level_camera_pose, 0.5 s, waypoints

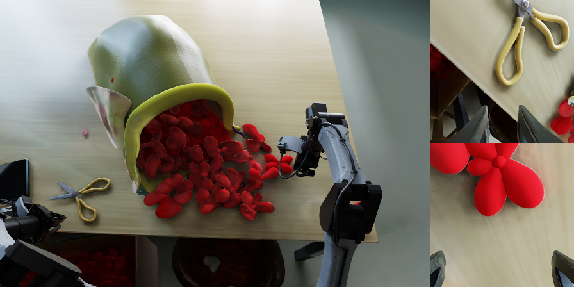R 307 848 390, -1 100 -2, 35 2 94, 90. L -457 816 181, 27 90 34, 53 -43 73, 27. Camera 916, 1 88 48, 100 -1 0
R577712347499600498535502594090 L386704295527590534553457573027

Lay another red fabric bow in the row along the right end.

R568710354500600500506500600090 L386704295526590534553457573027
